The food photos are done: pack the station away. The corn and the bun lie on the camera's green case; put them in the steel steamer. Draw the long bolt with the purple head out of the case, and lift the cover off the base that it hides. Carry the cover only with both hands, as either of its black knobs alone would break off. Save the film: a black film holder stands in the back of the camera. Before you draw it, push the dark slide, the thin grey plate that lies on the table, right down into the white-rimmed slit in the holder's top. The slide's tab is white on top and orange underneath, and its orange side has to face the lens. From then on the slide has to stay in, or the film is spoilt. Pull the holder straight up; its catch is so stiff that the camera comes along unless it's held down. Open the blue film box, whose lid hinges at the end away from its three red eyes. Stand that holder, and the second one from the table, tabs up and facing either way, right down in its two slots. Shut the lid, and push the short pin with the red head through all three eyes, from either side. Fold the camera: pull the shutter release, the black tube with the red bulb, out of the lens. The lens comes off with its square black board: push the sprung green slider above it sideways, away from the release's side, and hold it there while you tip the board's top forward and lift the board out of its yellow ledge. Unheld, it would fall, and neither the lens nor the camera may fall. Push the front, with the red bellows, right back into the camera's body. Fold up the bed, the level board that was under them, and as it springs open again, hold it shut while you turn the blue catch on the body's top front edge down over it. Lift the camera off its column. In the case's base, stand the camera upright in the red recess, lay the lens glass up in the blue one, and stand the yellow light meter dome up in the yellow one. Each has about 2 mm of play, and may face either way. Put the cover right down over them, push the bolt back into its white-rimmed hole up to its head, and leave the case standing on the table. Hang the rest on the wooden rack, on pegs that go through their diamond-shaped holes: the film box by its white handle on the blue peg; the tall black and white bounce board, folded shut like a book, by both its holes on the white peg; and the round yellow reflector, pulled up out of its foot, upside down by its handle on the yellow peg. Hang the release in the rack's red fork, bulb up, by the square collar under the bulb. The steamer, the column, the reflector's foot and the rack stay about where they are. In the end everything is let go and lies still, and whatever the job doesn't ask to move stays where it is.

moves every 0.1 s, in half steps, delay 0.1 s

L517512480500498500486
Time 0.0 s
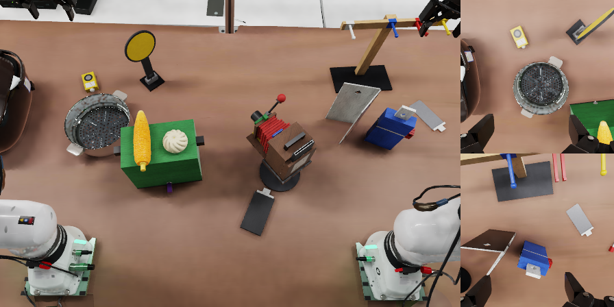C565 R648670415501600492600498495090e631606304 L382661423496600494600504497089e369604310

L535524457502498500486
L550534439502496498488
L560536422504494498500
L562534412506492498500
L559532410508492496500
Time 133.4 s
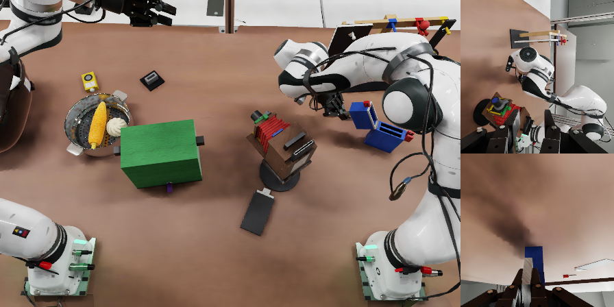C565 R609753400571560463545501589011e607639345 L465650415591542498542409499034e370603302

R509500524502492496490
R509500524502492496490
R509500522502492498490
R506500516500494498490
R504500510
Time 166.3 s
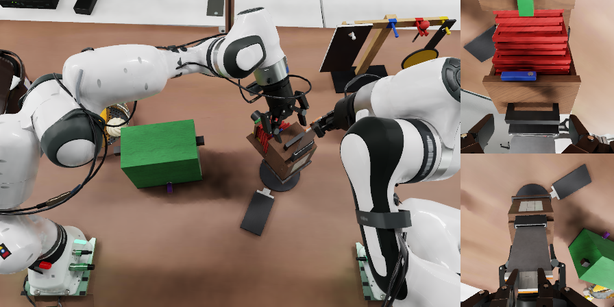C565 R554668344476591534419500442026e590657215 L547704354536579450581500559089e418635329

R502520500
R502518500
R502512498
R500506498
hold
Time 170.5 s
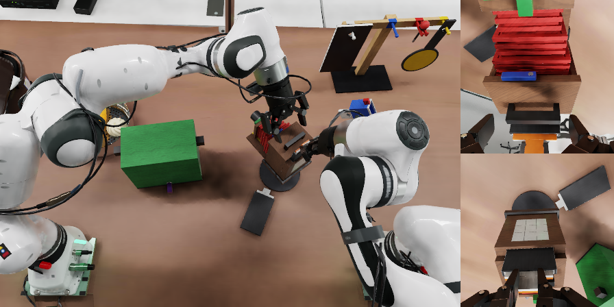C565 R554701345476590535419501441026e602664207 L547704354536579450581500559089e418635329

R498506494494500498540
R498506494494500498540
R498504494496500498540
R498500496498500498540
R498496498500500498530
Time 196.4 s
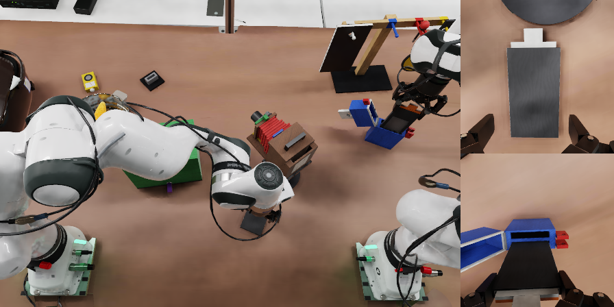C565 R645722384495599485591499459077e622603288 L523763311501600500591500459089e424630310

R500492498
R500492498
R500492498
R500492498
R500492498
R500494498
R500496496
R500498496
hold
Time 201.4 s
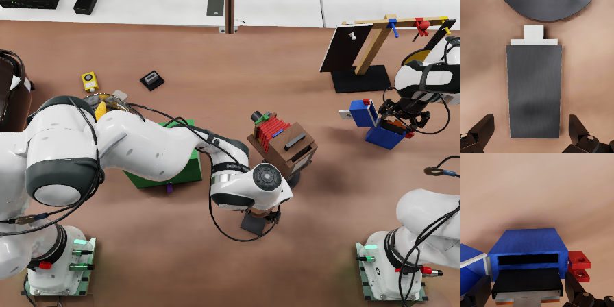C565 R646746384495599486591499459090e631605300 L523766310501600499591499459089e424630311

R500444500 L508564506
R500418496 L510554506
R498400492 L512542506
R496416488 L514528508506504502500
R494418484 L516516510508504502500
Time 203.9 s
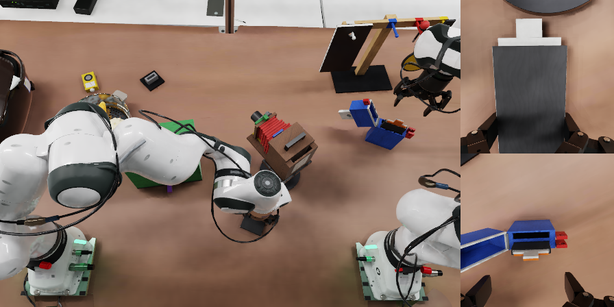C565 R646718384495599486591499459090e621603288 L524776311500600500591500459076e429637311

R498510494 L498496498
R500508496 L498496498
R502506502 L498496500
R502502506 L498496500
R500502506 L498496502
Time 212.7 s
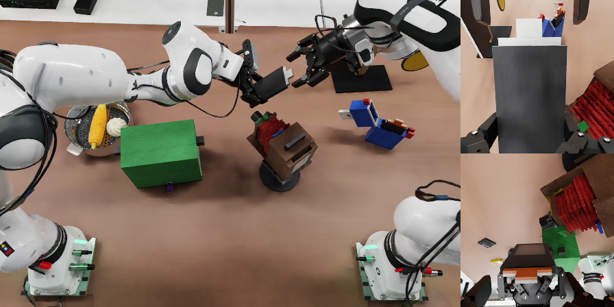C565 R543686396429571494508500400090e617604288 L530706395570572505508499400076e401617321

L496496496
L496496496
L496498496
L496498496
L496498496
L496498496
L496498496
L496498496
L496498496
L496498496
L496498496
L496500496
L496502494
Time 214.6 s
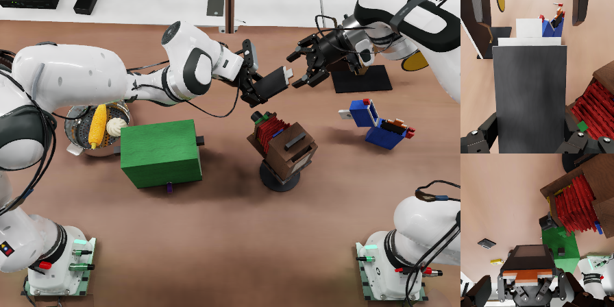C565 R543686396430571494508500400090e617604288 L530705395570572505507500400076e401617321

hold
R488512500
R480522501500500504500
R478524501
R472526505
R470522509
R466520511500502506500
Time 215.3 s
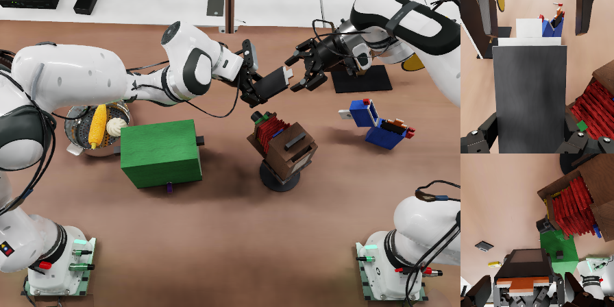C565 R542689395431572494508499400090e616604288 L529705395570572505507500400076e401617320

R466518513500502508500
R464516513500502508500
R464516513498502510500
R462516513498502510500
R464514513498502510500
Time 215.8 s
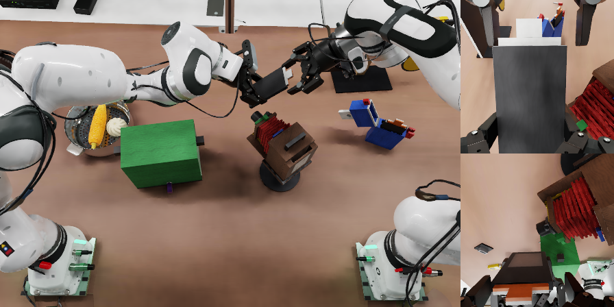C565 R540692394431573494508500400090e616604288 L529706395569572505507500400076e401617320

R466510513498502510500 L504496502
R468508513498500510500 L506494500
R468508511498500510500 L508492500
R468508511500500510500 L508492500
R468508511500500510500 L508492500
R470506511498500510500 L508492500
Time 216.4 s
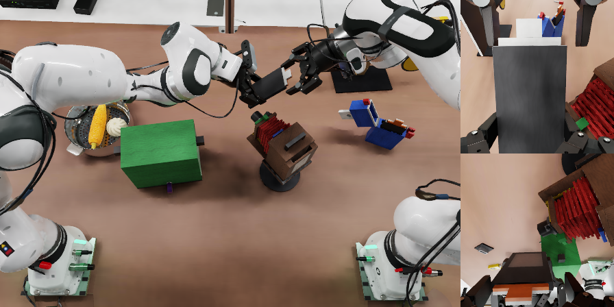C565 R540693395431572495508500400090e617604289 L528706395569572505508499400076e401617321

R470506507498500508460 L510492498
R470506507498500508460 L510492498
R470506507498500508460 L510492498
R466506497494498510460 L512486502
R466506497496498508460 L514486500
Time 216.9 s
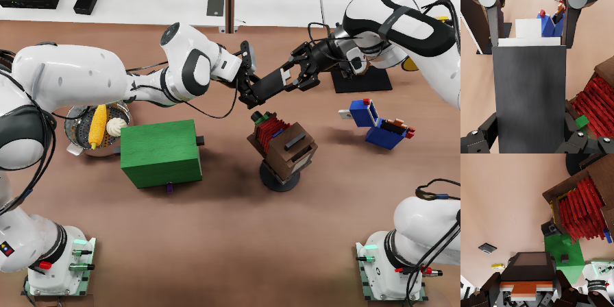C565 R540693396431572496507501400070e617604289 L528707395569572505508499400076e401617321

R466506497496498508460 L514486500
R466506497496498508460 L514486500
R466506497496498508490 L514486500
R466506497496498508490 L514486500
R466506497496498508490 L514486500
R466506497496498508490 L514486500
R466506497496498508490 L514486500
R466506497496498508490 L514486500
R466506497496498508490 L514486500
R466506497496498508490 L514486500
R466506497496498508490 L514486500
R466506497496498508490 L514486500
R466506497496498508490 L514486500
R466506497496498508490 L514486500
R476496499496498508520 L514486500
R486488498496498508520 L514486500
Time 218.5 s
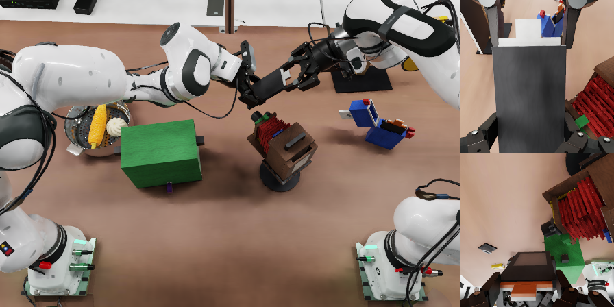C565 R540693396431572496507501400070e617604289 L528707395569572505508499400076e401617320

R496478500496498508520 L514486500
R506468502496498508514 L512488500
R506468504498498508500
R504470506498500508500 L492514508
R500474504500500506500 L486520510
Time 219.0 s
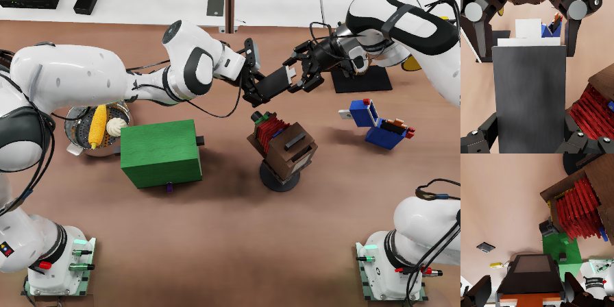C565 R541692396430572495507500400090e617604290 L531703393571571505507500400076e401616320

R496478502 L486520510
R494478502 L488520508
R494478502 L492516506
R496480502 L496510504
R498486502 L500504502
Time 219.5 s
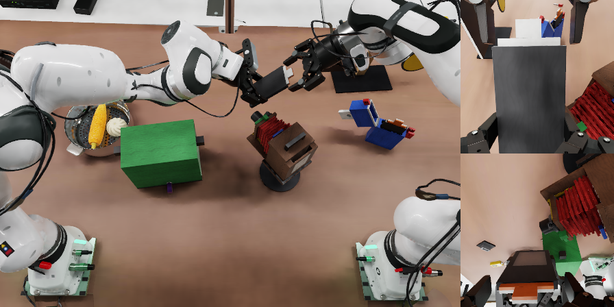C565 R541690396430571495507500400090e617604289 L529705395570572505508499400076e401616320

R500492502
hold
hold
hold
hold
R496506500
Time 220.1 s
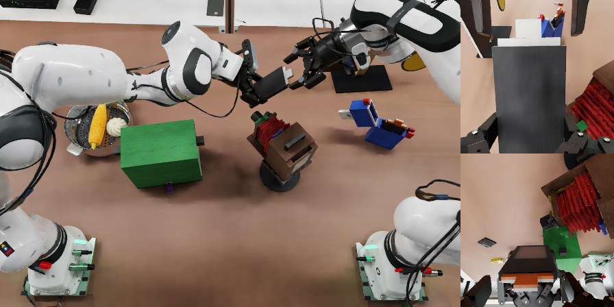C565 R541688396429570495507500400090e617604289 L529705395570572505508499400076e401617321

R492510500498498500500
R488514500
R482518501496496502500
R478522501
R476526501
R476526505
R476528507
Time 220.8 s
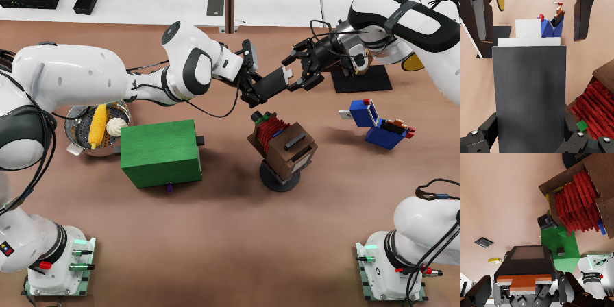C565 R540690395428569493509499400090e617604290 L529705395570572505507500400076e401617321

R476528509
R476528511
R478524511
R482520511
R486516510
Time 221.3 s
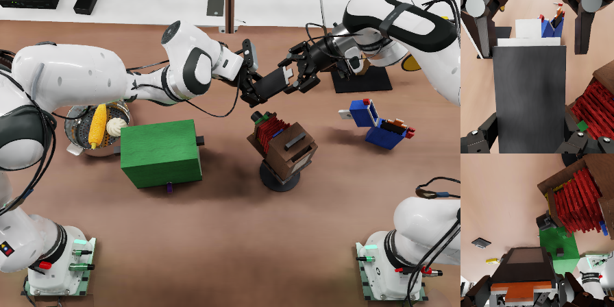C565 R537692395428569492509498400090e618604292 L529705395570572505507500400076e401617321

R488514510
R488514512500502500460
R490512508500502500460
R492508506500500500460
R494504500498500500460
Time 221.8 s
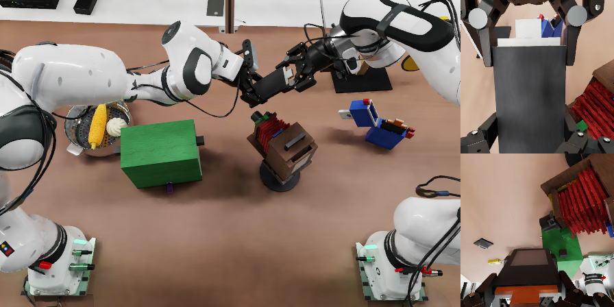C565 R537693396428569494508499400077e618604293 L529705395569572505507500400076e401617321

R494502500498500500460
R496502498498500500460 L502496500
R496502498 L502496498
R496502498 L504496498
R496502498 L504496498
R496502498 L504496498
R496502498 L504496498
R496502498 L504496498
R496502498 L504496498
R496502498 L504496498
R496502498 L504496498
R496502498 L504496498
R496502498 L504496498
R496502498 L504496498
R496502498 L504496498500500498514
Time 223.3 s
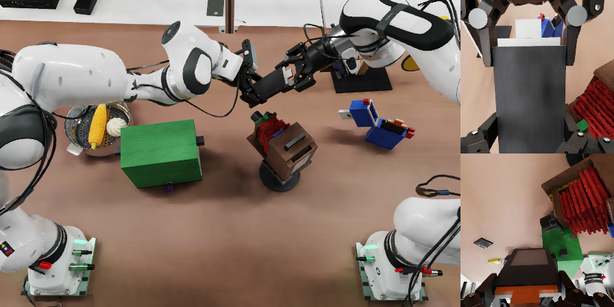C565 R536694396428569493508499400077e618604294 L529706395569572505507500400076e401617321

R496502498 L504496498500500498513
R496502498 L504496498500500498513
L502498496500500498508
R504496502 L494508498
R510492506 L490514500
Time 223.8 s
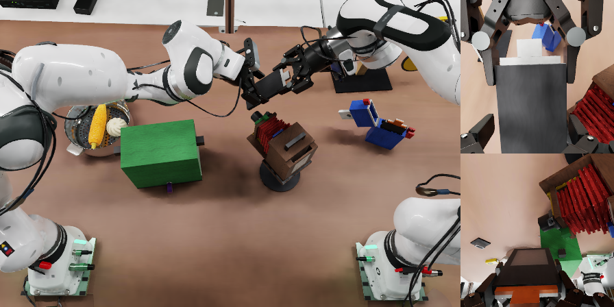C565 R535695395428569492509498400077e619605295 L531704395570571505507501400089e401617321

R510492506 L488514500
R510492504 L490514500
R510496502 L490512500
R510498498 L494506500
R508500496 L496502500
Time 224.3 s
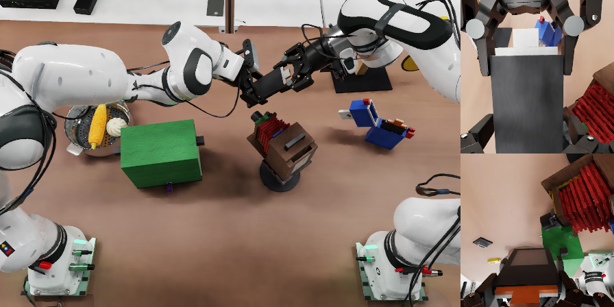C565 R535694397427568493508498400077e619605295 L530705395570571505508500400089e401617321

R506500494
R506500494
R504500494 L482480497
R504500494 L462462495
R515488518510494496490 L450448493
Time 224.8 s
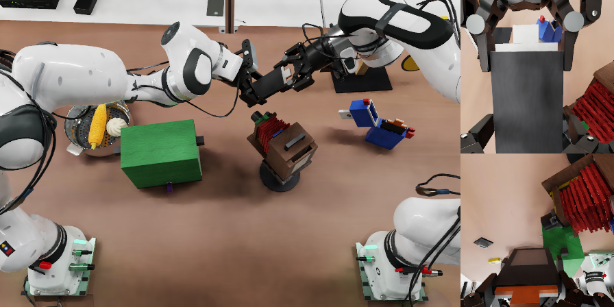C565 R535694397427569493508498400077e619605295 L529705395570571505508500400089e400616320

R523474545520490491490 L442442488
R528462567526486491490 L441442482
R530456581532484491490 L441446478
R532458587532482493490 L441448478
R530464587532482495490 L443452478
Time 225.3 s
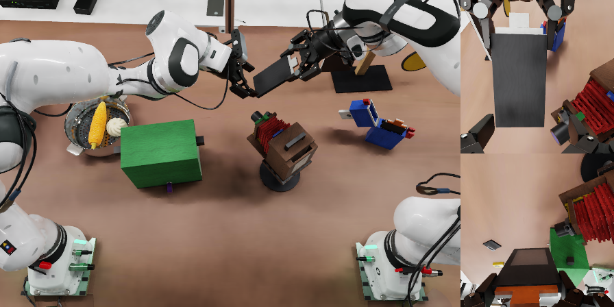C565 R541688405434575499513510401077e619605295 L522696396571570506508501400089e395612316

R538472587530480495490 L457466481
R544478585530478493490 L471478481
R550482585528478493490 L481490483
R558488574526478493490 L488496484
R566492566524478493490 L490496486
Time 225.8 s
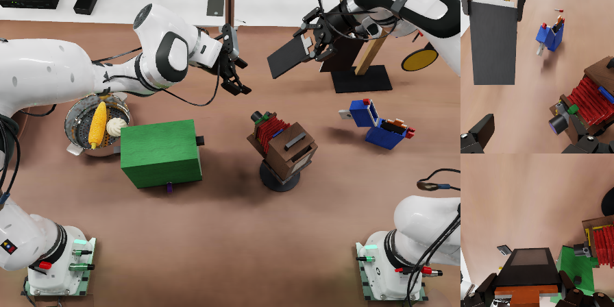C565 R552682417441580507525526407077e621605298 L517692395571571506508501400089e391609313

R572494558524478491490 L492494488
R549498543516482496490 L492492490
R551500533514482494490 L494492492
R559502528514482492490 L494494496
R573502528516480490490 L496498498
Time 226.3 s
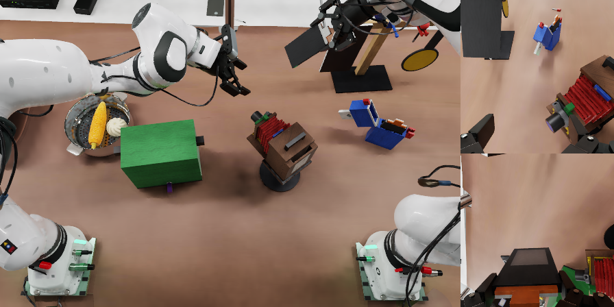C565 R567680425446584512535535413077e623605300 L516691394570571505507500400089e390609312

R555500522514482494490
R560500516512482492490
R566500510512482490490
R580500506512480488490
R562500504510484492490
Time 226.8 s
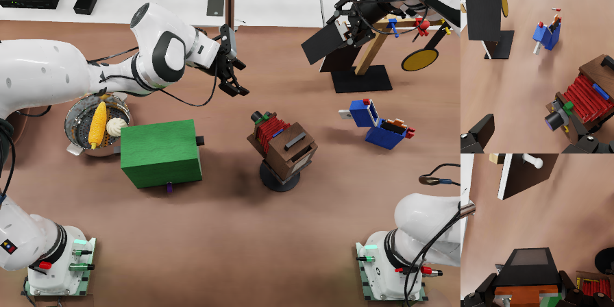C565 R580680428452586514544538419077e625605300 L515691393570571505507500400089e389608311

R564500498510484490490
R568502492510482488490
R580504488510480486490
R562504490508484488490
R566508484508484488490
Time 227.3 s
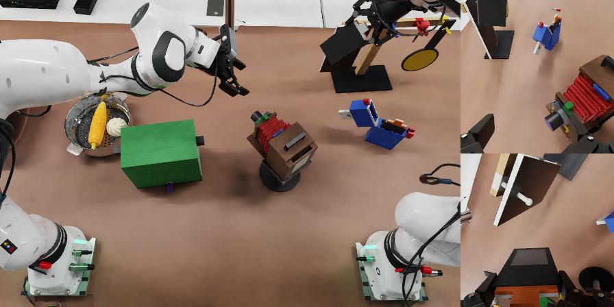C565 R595679427458589515553538425077e625605298 L515691393570571505507500400089e389608311

R569512478508482486490
R579516472508480484490
R561516476506484488490
R563518470504484486490
R567522464504482484490
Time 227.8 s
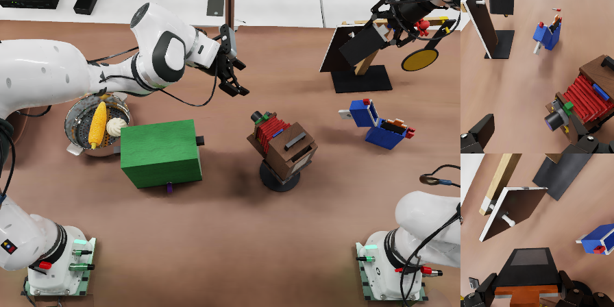C565 R609679424465592515562535430077e625604295 L515691393570571505507500400089e389608311

R577524458503480482490
R557520464504482486490
R557524458502482486490
R559530452502480484490
R567536446499478482490
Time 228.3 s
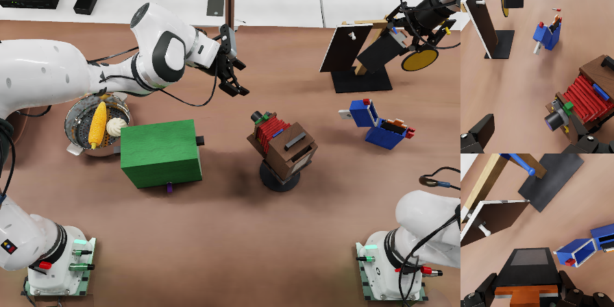C565 R622681418473595513570529435077e623604291 L515691393570571505507500400089e389608311

R551530457502482486490
R547538451500482486490
R546544445498480484490e491498468
R552554437497476482490e491498466
R537544451498480488490
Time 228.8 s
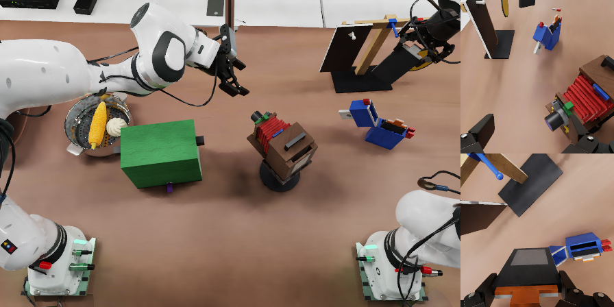C565 R634686409482598509578520441077e621603287 L515691393570571505507500400089e389608311

R529550451500480488490
R529556449500478486490
R532566443497476482490
R523554455500480486490
R521560455500480486490
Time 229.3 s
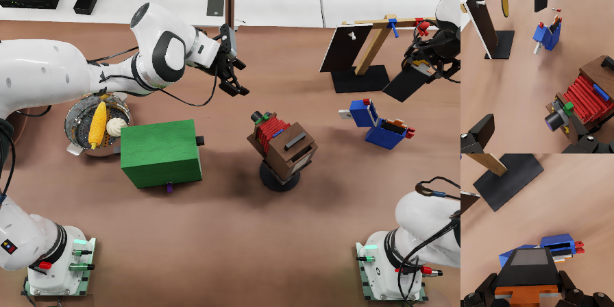C565 R642694399490599503585510447077e620603283 L515691394570571505507500400089e389608311

R521560457500480486490
R521562457500480488490
R517558462500480490490
R511544474502484492490
R506540484504486494490
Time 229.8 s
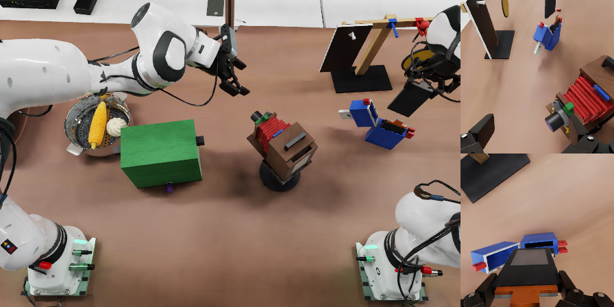C565 R647703391497600499588502453077e617604280 L516691394570571505507499400089e390608312

R502538492504488496490
R500538496504488496490
R498536498504488498490
R496534498502488498490
R494534500502488498490
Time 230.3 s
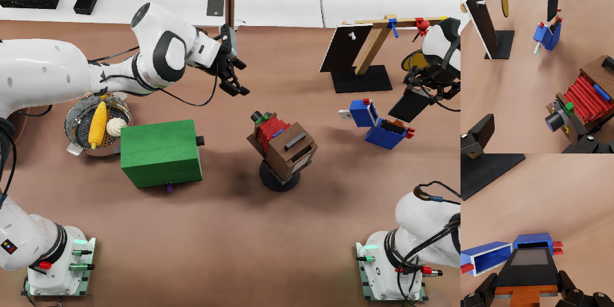C565 R648708389499600499589500455077e617604279 L516691394570571505507500400089e390608312

R494534502502490498490
R494534502502490498490
R492530504502490498490
R492524506502490500490
R490520508504490500490
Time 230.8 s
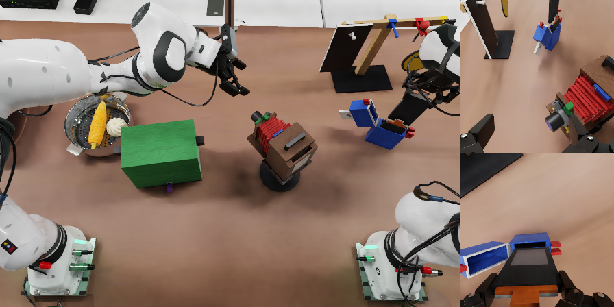C565 R649710387500600499589499455077e617604279 L516691394570571505507500400089e390608312

R490518510504490500490
R490518508502490500490
R490518508502490500490
R490516506502492500490
R494512506502494500490
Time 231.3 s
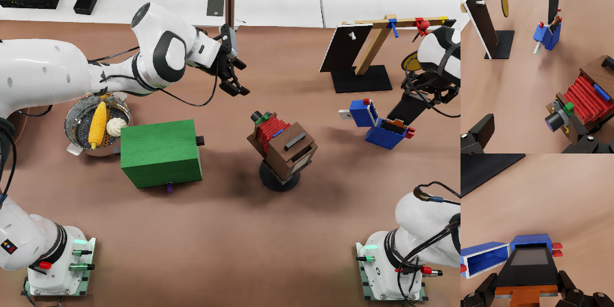C565 R648712388501600500590499457077e617604279 L516691394570571505507500400089e390608312

R498508504
R500504504
hold
hold
hold
